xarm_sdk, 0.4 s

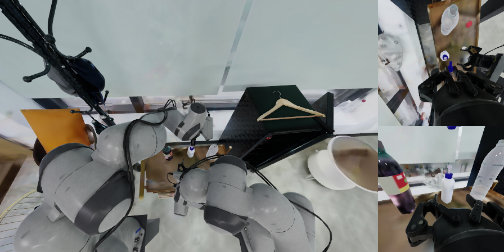R 384 -17 759, 94 -24 -25, -25 -97 0, 87. L 462 -33 935, 0 1 -100, -99 14 1, 21. Camera 98 48 1737, 51 -7 -86, -7 -100 4
right.set_servo_cartesian([384.1, -17.3, 758.9, 179.5, -75.2, -13.7])
right.set_gripper_position(849)
left.set_servo_cartesian([461.8, -32.8, 934.7, 179.7, 0.4, -98.3])
left.set_gripper_position(204)

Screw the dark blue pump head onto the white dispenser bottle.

right.set_servo_cartesian([383.6, -18.2, 760.7, 179.5, -75.1, -14.0])
left.set_servo_cartesian([463.6, -35.9, 931.6, 179.8, 0.1, -98.6])
left.set_gripper_position(0)
